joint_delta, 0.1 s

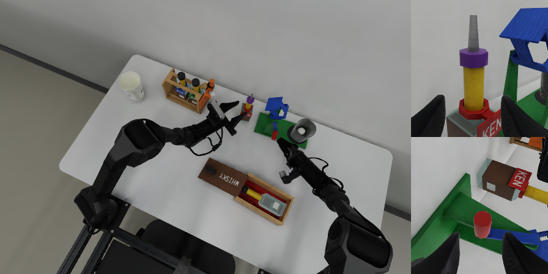R joints -3 125 -61 -72 -55 -78, 460 -163 81, 56 75 -36, -4 46 88, 35. L joints -25 137 -70 11 -65 -4, 512 27 112, 82 -57 3, -57 -82 0, 44. Camera 109 -19 869, 31 14 -94, 42 -91 0

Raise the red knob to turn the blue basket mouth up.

R510508492510506498501 L500501500500499500499
